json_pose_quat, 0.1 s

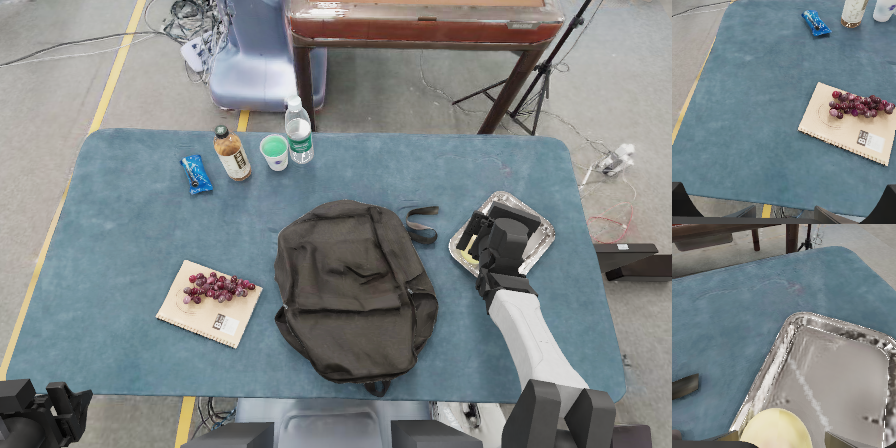R 490 -366 73, 73 -34 -60, -41 -91 2, 74. L 174 417 237, 72 9 -69, 6 -100 -7, 50. Camera 206 -7 878, 38 -1 -92, -2 -100 0
{"right": {"position": [0.490, -0.366, 0.073], "rotation": [0.102, 0.874, -0.185, 0.437], "gripper": 0.074}, "left": {"position": [0.174, 0.417, 0.237], "rotation": [0.044, -0.919, -0.016, -0.391], "gripper": 0.050}}

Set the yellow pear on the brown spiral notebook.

{"right": {"position": [0.488, -0.365, 0.056], "rotation": [0.099, 0.877, -0.191, 0.429]}, "left": {"rotation": [0.043, -0.919, -0.016, -0.391]}}
